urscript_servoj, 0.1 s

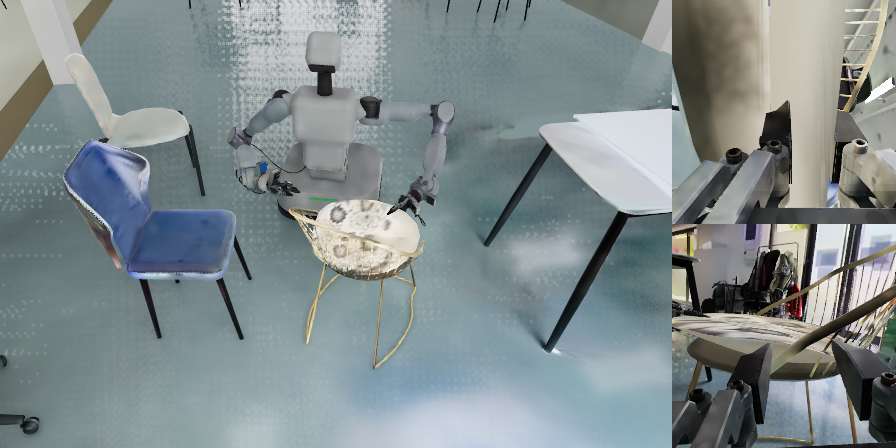R joints -75 46 19 115 36 15 -31, 428 -65 528, 55 82 17, 80 -58 17, 41. L joints 146 -7 -73 -101 -151 21 43, 469 344 489, 81 -58 -1, 0 0 100, 16. Camera 2007 307 1707, -76 -9 -64, -13 99 2
servoj([-1.3087, 0.8059, 0.3321, 2.0065, 0.6197, 0.2703, -0.5369]) # right
rq_move(151) # right
servoj([2.5421, -0.1257, -1.2691, -1.7594, -2.6269, 0.3602, 0.7589]) # left
rq_move(214) # left

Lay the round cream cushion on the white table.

rq_move(154) # right
servoj([2.5403, -0.1264, -1.2710, -1.7599, -2.6263, 0.3594, 0.7619]) # left
rq_move(255) # left
